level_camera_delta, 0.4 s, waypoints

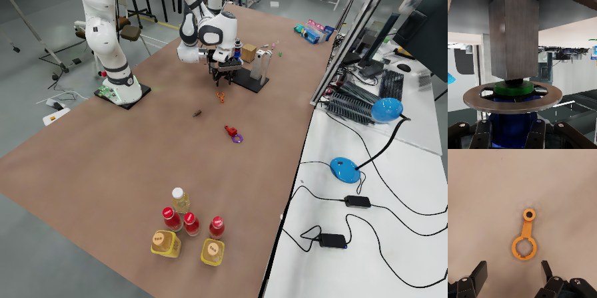R 39 689 939, -1 100 0, -95 -1 -32, 72. L 110 626 1127, 100 0 4, -4 0 100, 40. Camera 767, 5 83 56, 100 -6 0

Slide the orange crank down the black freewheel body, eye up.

R493540491500488499501 L500500500500500500460
